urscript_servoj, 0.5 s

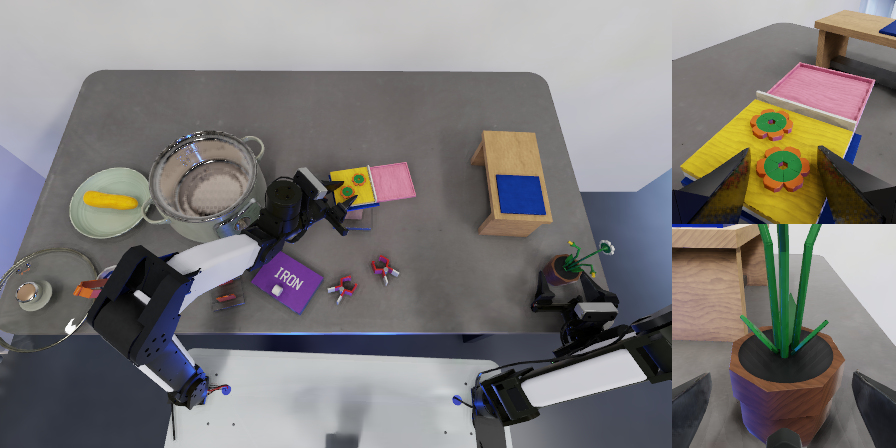R joints -65 119 16 84 -66 -17, 262 -486 35, 98 4 -18, 4 -100 -1, 87. L joints -32 101 51 32 15 6, 399 2 137, 63 -71 -33, -75 -67 1, 41. Camera -2 10 855, 41 1 -91, 4 -100 0
servoj([-1.1356, 2.0713, 0.2842, 1.4583, -1.1580, -0.2980]) # right
rq_move(2) # right
servoj([-0.5601, 1.7565, 0.8827, 0.5519, 0.2678, 0.1090]) # left
rq_move(136) # left

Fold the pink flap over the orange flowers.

servoj([-1.3860, 1.7854, 0.2817, 0.7354, -1.3739, -0.7482]) # right
rq_move(13) # right
servoj([-0.5018, 1.4102, 0.7891, 0.3033, 0.2818, 0.1140]) # left
rq_move(135) # left
